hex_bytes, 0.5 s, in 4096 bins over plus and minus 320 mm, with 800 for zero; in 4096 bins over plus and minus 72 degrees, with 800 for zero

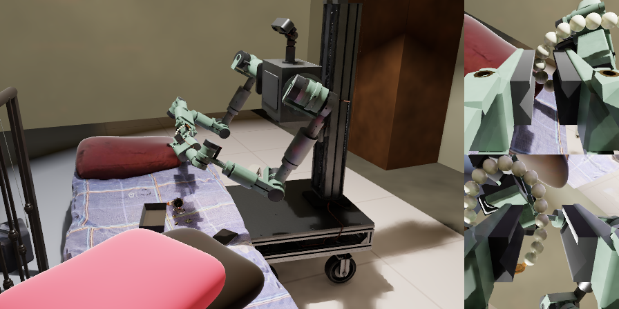R -196 530 1712, 18 23 -96, 72 63 29, 26. L -232 537 1675, -35 0 94, 81 -50 31, 12. Base. Camera 858, 0 34 94, 100 0 0

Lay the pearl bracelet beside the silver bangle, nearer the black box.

7FE7FE81A800800800C7E800800800800800800E98800800800
